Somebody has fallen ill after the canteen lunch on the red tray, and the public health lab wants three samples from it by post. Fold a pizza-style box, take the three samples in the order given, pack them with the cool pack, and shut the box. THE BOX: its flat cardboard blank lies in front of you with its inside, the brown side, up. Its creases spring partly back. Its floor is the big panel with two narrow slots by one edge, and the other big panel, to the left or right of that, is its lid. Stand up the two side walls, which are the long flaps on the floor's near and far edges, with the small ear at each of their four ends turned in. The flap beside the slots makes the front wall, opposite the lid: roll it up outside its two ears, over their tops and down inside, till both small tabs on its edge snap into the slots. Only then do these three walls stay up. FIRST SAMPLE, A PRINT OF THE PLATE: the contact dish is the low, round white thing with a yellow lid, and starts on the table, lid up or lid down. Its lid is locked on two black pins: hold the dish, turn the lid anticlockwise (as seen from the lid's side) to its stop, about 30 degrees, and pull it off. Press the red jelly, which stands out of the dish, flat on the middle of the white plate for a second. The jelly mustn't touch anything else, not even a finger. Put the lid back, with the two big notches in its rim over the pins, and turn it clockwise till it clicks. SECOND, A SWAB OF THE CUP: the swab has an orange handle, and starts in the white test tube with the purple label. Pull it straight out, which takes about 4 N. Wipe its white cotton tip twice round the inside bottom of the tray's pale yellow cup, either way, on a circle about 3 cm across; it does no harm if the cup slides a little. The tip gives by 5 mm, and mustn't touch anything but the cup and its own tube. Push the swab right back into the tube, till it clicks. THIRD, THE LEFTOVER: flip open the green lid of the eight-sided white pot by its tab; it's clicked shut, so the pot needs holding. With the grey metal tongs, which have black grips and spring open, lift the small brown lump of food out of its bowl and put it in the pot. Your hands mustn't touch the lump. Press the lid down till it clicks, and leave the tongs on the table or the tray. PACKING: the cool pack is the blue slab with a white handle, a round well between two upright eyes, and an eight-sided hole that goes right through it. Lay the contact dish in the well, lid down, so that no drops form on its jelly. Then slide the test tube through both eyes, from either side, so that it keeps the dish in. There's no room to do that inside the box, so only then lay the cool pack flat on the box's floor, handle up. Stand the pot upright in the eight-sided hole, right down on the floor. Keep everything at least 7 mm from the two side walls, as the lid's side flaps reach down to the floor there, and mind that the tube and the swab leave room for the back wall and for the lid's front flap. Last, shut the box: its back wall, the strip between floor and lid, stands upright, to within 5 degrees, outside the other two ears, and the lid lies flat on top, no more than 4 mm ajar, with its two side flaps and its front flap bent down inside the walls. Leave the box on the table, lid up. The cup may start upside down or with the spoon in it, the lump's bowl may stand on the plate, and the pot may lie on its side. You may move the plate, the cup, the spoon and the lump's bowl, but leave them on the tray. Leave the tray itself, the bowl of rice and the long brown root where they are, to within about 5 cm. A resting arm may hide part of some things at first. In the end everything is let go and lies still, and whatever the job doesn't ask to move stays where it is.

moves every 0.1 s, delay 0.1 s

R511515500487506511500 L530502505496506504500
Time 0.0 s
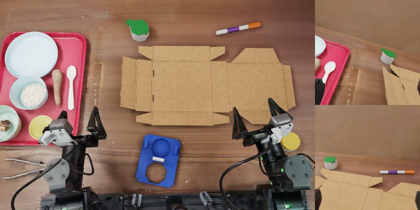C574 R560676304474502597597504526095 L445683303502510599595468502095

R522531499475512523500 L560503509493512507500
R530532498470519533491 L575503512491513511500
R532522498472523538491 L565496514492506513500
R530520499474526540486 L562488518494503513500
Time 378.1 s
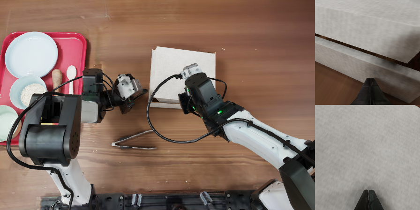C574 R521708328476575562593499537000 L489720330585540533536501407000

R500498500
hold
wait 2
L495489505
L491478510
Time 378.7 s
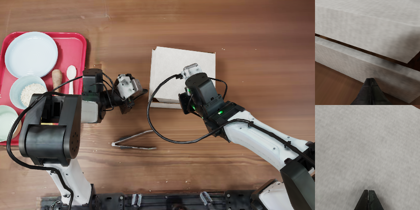C574 R521708328476575562593499537000 L489720329585541533536500407000

L493463512
L496446519510501500500
L504447516512502500500
L508456513510502500500
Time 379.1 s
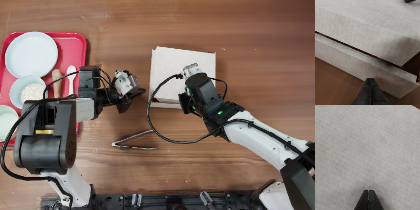C574 R521708328476575562593499537000 L487715329585543531537493408000

L512471509508501500500
L516478507506501500500
L512482507505500500500
L510485506504499500500
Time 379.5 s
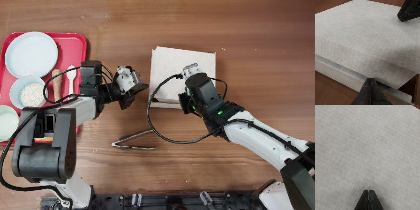C574 R521708328476575562593499537000 L491710330585542531536497407000

L509485507505499500500
L510487505504499500500
L509489503
L509491502
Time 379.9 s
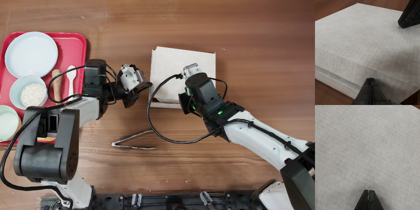C574 R521708328476575562593499537000 L493709332585541533536499407000

L510492500
L508493500
L505493500
L503493500
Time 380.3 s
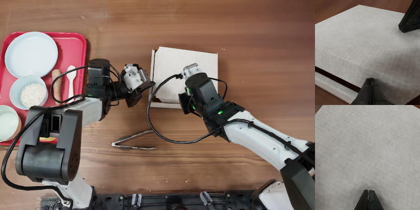C574 R521708328476575562593499537000 L495708332585541533537499407000

L503493500
L503493500
L503493499
L502493499
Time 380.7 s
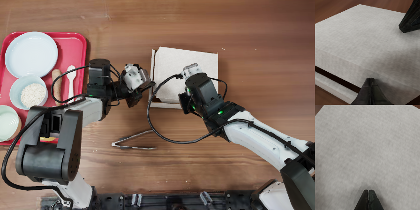C574 R521708328476575562593499537000 L496708332585541533537499407000

L502493500
L501494501
L500497501
L499498501
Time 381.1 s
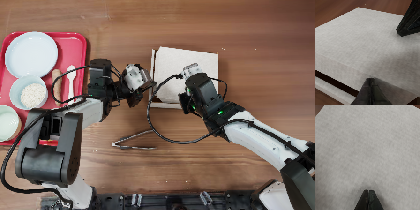C574 R521708328476575562593499537000 L496707331585540534536500407000

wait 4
R500501500 L499502501
R500502500 L500504501
R500503500 L500506501
R499504500 L500509500
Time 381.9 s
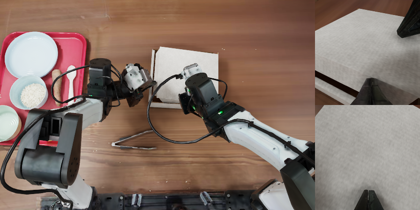C574 R521708328476575562593499537000 L496706332585540534537502407000

R499505501 L500512499
R500506500 L500515498497500500500
R500507500 L500517497496500500500
R500509499 L500520496495500501500
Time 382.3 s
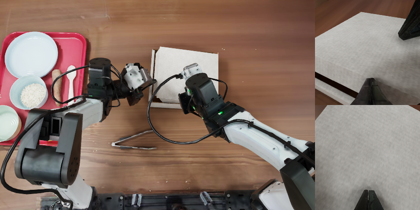C574 R521708328475574563593500537000 L496706333585538536537504407000

R500508500 L500519496495500501500
R501509499 L500516497496500501500
R500510499 L493514497496500500500
R501511499 L487513497496501500500
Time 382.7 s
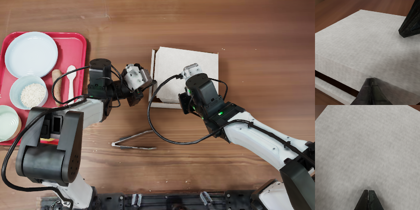C574 R521708328475573563593500537000 L496707333585539535537504407000

R497512499 L480513497496501500500
R493514499 L475510498
R495515498 L479514500
R497513497 L486517501502504499500
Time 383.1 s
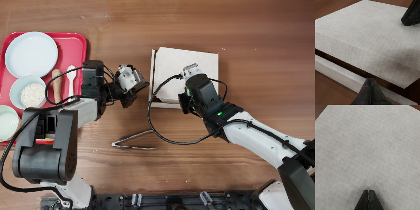C574 R521709328475573563593500537000 L490710332584542536539499408000

R497511497 L493517501502504499500
R498512496 L498516499502504499500
R499513495 L500514498502503499500
R499513495 L501516495500503498500
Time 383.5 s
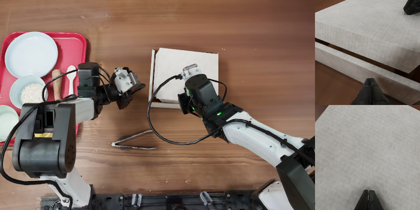C574 R521709328475573563593500537000 L487713332584541535538501408000

R499513495 L501518492498502498500
R499512495 L501519490497502498500
R499512495 L501519490497502498500
R499512496 L501517490496502498500
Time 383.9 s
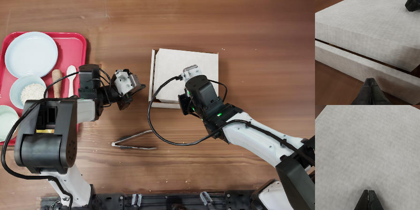C574 R521710328475573563593500537000 L487715332584540536538504408000

R499511496 L503516491496502498500
R499511497 L504514493497502498500
R498510497 L504513493496502498500
R499509497 L502513492495502499500
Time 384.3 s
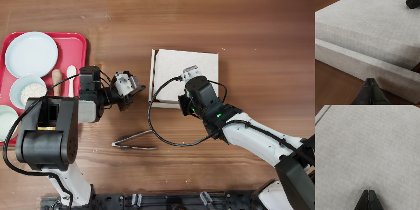C574 R521711327475574563593500537000 L487717332584540537538505408000

R500506498 L502512492495502499500
R501503500 L502511493496502499500
R501503500 L502511493496502499500
R501503499 L502511493495502499500
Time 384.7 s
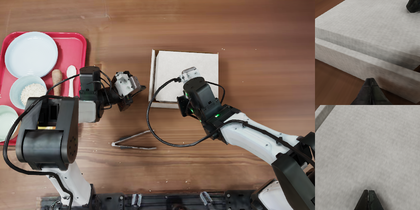C574 R520712327475574562593500537000 L487717332584540537538505408000

R501503499 L502509493496502498500
R501502499 L502505496
R501502499 L502501498
R501502499
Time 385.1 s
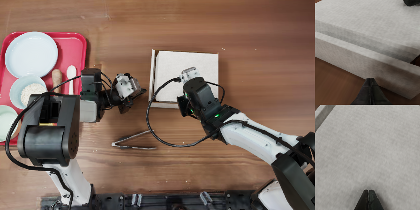C574 R520712327475574563593500537000 L488720330585541534537500407000

R501502499
R501502499
R501502500
R501502500
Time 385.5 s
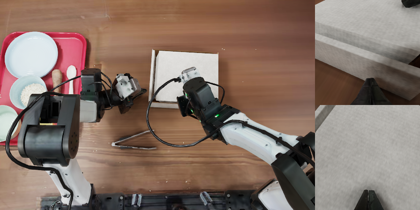C574 R520712327475574563593500537000 L488720330585540533536500407000

R501502499
R500497502
R498491505
R510483504501498501500
R522474504503496502500
R526470502504494503500
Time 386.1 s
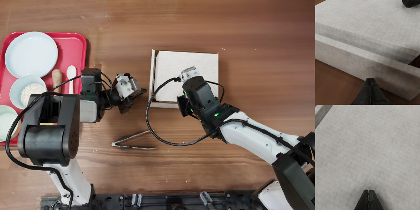C574 R523712326477576560593499537000 L488720330585540534536500407000

R530470503507492504500
R530474502508489505500
R530481500507488505500
R529482501508487505500
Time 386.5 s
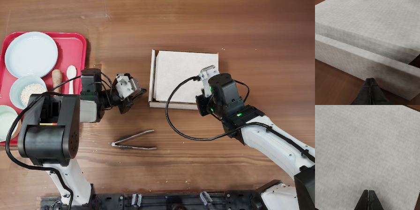C574 R536709326476576561593499538000 L488720330585540534536500407000

R529481501509486505500
R527481501509487505500
R524488501511485505500
R522497501512483505500
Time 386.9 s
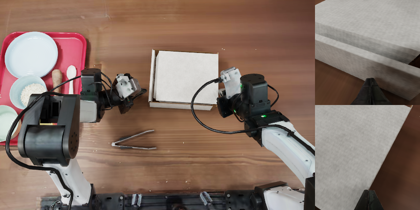C574 R549710326471574561591501542000 L488720330585540533536500407000

R515499499510484504500
R497510499508484503500
R483517502509485504500
R481523501506487504500
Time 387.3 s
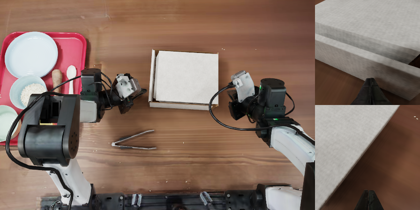C574 R555715326463568563586500551000 L488720330585540533536500407000

R483513498503491503500
R483497500504493503500
R482485504506494503500 L502501500
R483484505505496502500 L505501500
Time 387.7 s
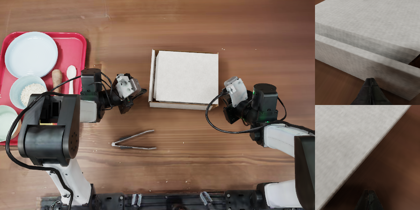C574 R551722325458568560583500556000 L488720330585540534536501407000

R485484505504497502500 L505501499
R488483507505499502500 L503501499
R489481508505500502500 L501501500
R487479509506500502500 L501500500
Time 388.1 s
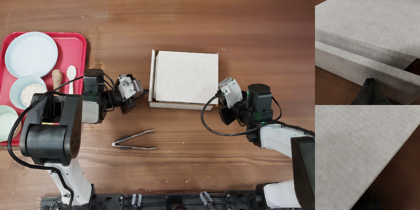C574 R547722324457569559581501558000 L490720329586539533535501406000

R485477509506499503500 L501499500
R484476509507499503500 L502498499
R483475509507498503500 L504497498
R482474509507497504500 L505495498
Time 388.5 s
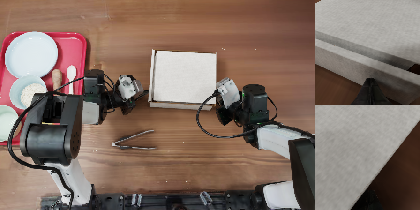C574 R546723324460570559583500556000 L490720329585540533536501407000

R483474509507496505500 L505495498
R484474509507496505500 L505494498
R485474509507495505500 L505493498
R485474509507495505500 L505493499
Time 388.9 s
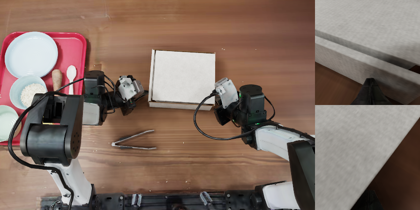C574 R545722324462570560584499555000 L490721329585541534538500407000

R485474510508494506500 L505492499
R485474510508494506500 L505492499
R485476510507494505500 L504492499
R486478509507494505500 L504493499
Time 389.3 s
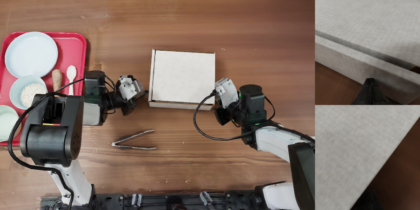C574 R545721324461570560584499555000 L490721329584542535538500408000

R493484508505495505500 L501496500
R499492506504495504500 L498498501
R502494505503495504500 L497499502500503498500
R505495504503496503500 L496498503501502498500
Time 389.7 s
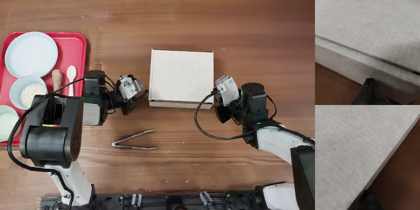C574 R545719325459567562583499556000 L490721329584542535539500408000

R508497503502497502500 L494497506503502499500
R510499502 L493497506503502499500
R513500502 L491497507503501499500
R514501501 L490496509503500499500
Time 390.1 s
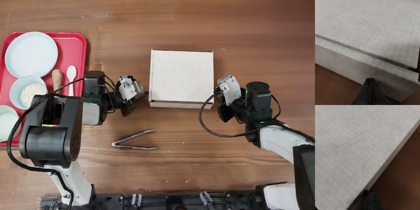C574 R545717326454564561580501559000 L490721327585542533537498407000

R515502502 L489497510503500499500
R515503502500502497500 L490497511504499500500
R515505501499503497500 L490497512504499500500
R515506501499504497500 L490498512504498500500
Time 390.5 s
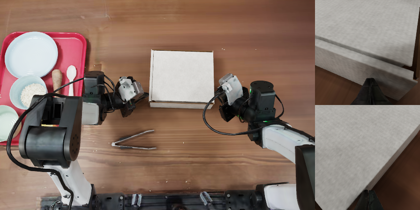C574 R545716326451562561578502562000 L490721327586541531535497406000

R515507501499504497500 L490497512504498500500
R515507501498505496500 L490498512504498500500
R515508501498505496500 L491499511503498501500
R513507501499505496500 L494501508
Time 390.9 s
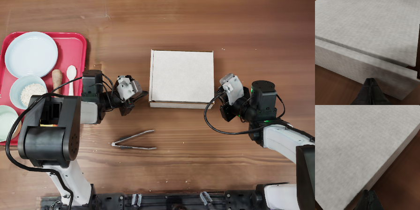C574 R546716326450562560578502562000 L489719328586540532535499406000

R510506502499504497500 L497503503
R508506500499503497500 L498505501
R505505500499502498500 L498505500
R503505499 L499505500
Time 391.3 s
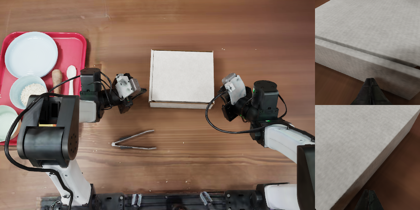C574 R548716326453563562580500560000 L488719330586539533536501407000

R501504498 L499503500
R501504498 L499502500
R500504498
R500504498
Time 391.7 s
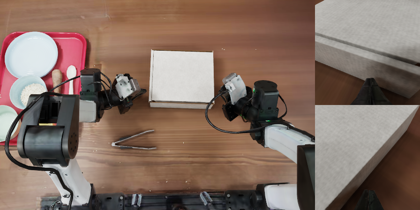C574 R549716327455564562580499559000 L488720329586540533536500407000

R499503498
R499502498
hold
R499501498
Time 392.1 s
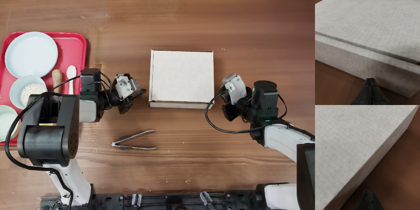C574 R549717327455564562580500559000 L488720330585540533536500407000

R499501498
R500501498
R500501498
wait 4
R511482498 L493482498500499500500
R522464496 L486464497499498501500
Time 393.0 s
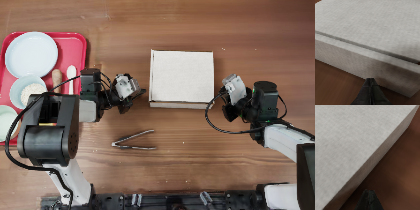C574 R549718325455566560581501559000 L487720329585541533537498407000

R523448498501506499500 L480456497499493503500
R516438505503510498500 L478454501502489506500
R514444500500514496514 L475467497497485507500
R518451497497519495506 L472478491492482508500
